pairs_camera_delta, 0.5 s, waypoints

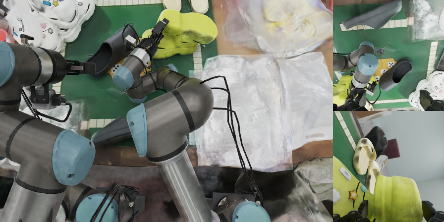R -8 -346 971, 49 -76 42, 24 -34 -91, 87. L -249 -118 633, 5 -17 98, -100 -5 5, 88. Camera 975, -2 -33 -94

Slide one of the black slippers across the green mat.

R: position x=-24 y=+32 z=-53 rotation rx=-6.2 ry=+1.2 rz=-4.3 grip=+1
